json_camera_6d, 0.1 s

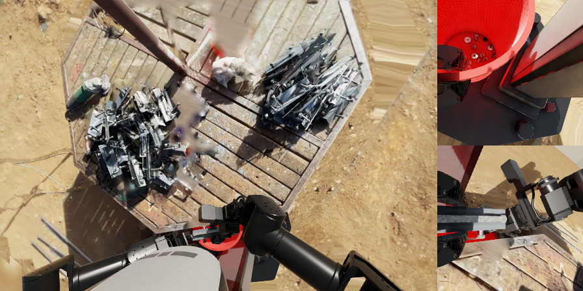R -26 340 784, -43 57 70, -6 -79 61, 38. L -71 438 969, 58 17 79, -66 67 34, 9. Camera 850, -25 -6 -97
{"right": {"position": [-0.026, 0.340, 0.784], "rotation": [-0.899, -0.219, -0.379, -0.062, -0.793, 0.606], "gripper": 0.038}, "left": {"position": [-0.071, 0.438, 0.969], "rotation": [0.473, 0.724, -0.502, -0.661, 0.669, 0.341], "gripper": 0.009}}

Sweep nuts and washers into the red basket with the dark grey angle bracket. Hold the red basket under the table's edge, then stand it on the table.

{"right": {"position": [-0.014, 0.315, 0.785], "rotation": [-0.896, -0.238, -0.375, -0.045, -0.792, 0.609], "gripper": 0.000}, "left": {"position": [-0.104, 0.446, 0.978], "rotation": [0.477, 0.723, -0.499, -0.665, 0.668, 0.332], "gripper": 0.000}}
